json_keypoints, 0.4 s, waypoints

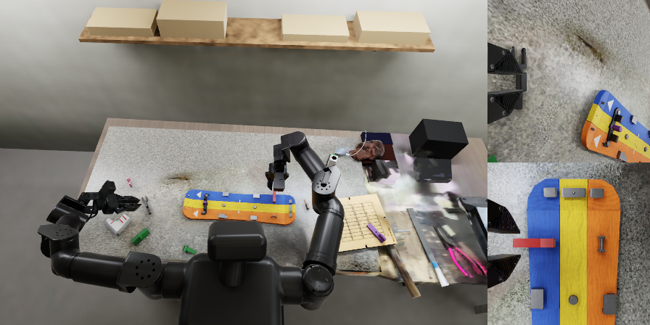R 507 -158 77, -7 0 -100, 2 100 0, 26. L 396 489 65, 33 -61 -72, -87 -49 2, 20. Camera -151 -37 1344, 53 2 -85, 5 -100 0
{"right": {"points": [515.4, -157.7, 196.3, 506.4, -180.7, 76.6, 507.4, -134.6, 76.6]}, "left": {"points": [356.7, 562.3, 151.2, 379.2, 479.3, 65.3, 413.7, 498.7, 64.7]}}

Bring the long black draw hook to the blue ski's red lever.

{"right": {"points": [515.4, -157.7, 196.3, 506.4, -181.1, 76.6, 507.4, -134.0, 76.6]}, "left": {"points": [372.4, 535.8, 120.9, 383.0, 446.2, 35.2, 440.8, 478.3, 34.3]}}
